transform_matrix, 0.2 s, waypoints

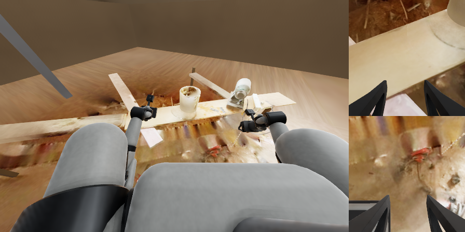R 471 -416 135, 45 0 -89, -1 -100 0, 46. L 584 218 186, 75 -10 -66, -19 -98 -7, 46. Base. Camera 63 58 679, 69 0 -72, 0 -100 0
right matrix: 0.894 -0.007 0.448 0.471 -0.006 -1.000 -0.004 -0.416 0.448 0.001 -0.894 0.135; gripper: 0.046
left matrix: 0.638 -0.188 0.747 0.584 -0.175 -0.980 -0.098 0.218 0.750 -0.068 -0.658 0.186; gripper: 0.046
base: 0.000 0.000 0.000

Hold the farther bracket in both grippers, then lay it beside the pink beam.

right matrix: 0.894 -0.007 0.448 0.471 -0.005 -1.000 -0.004 -0.415 0.448 0.002 -0.894 0.135
left matrix: 0.637 -0.188 0.747 0.584 -0.175 -0.980 -0.098 0.218 0.751 -0.068 -0.657 0.186
base: 0.009 -0.002 0.006
